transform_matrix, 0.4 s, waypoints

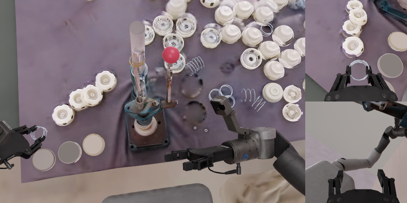R 273 -62 244, -7 91 42, 37 41 -83, 71. L 417 298 67, 45 -65 -61, -83 -56 -1, 31. Camera 224 2 1011, 25 -4 -97, -15 -99 0
right matrix: 0.928 0.366 -0.071 0.273 -0.094 0.414 0.906 -0.062 0.361 -0.834 0.418 0.244; gripper: 0.071
left matrix: 0.335 -0.827 0.452 0.417 -0.510 -0.563 -0.650 0.298 0.792 -0.013 -0.610 0.067; gripper: 0.031

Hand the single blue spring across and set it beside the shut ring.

right matrix: 0.929 0.365 -0.069 0.273 -0.097 0.417 0.904 -0.062 0.358 -0.833 0.422 0.244; gripper: 0.072
left matrix: 0.398 -0.812 0.428 0.429 -0.552 -0.584 -0.595 0.315 0.733 0.001 -0.680 0.031; gripper: 0.016
